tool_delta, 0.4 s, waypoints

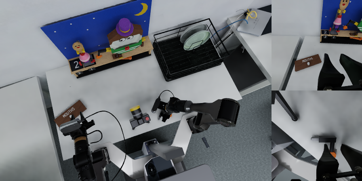R 181 1053 163, -2 100 -1, 39 2 92, 36. L -283 815 108, -33 45 83, 93 1 36, 35. Camera 1080, 0 96 28, 100 0 0

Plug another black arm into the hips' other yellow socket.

R496500515500498500499 L500500500500500500501
